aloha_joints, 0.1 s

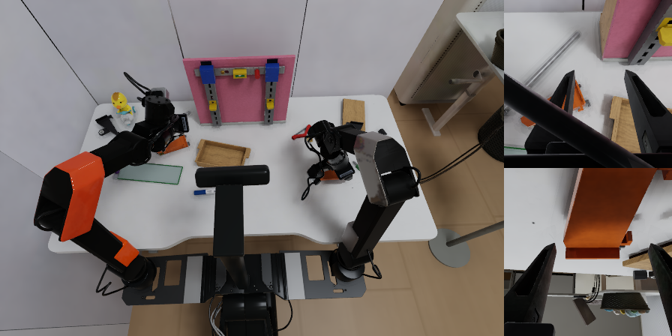R joints 15 100 -61 46 -32 -93, 270 -351 37, 16 -48 -86, 96 29 2, 77. L joints -29 92 -69 5 22 -15, 399 182 191, 85 -7 -51, -5 -100 5, 42. Camera -147 -32 806, 49 -1 -87, -5 -100 -1
[-0.510, 1.613, -1.198, 0.091, 0.385, -0.265, 0.42, 0.264, 1.743, -1.065, 0.796, -0.552, -1.628, 0.75]

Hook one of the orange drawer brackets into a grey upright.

[-0.510, 1.613, -1.198, 0.091, 0.385, -0.265, 0.42, 0.232, 1.758, -1.006, 0.710, -0.551, -1.661, 0.76]
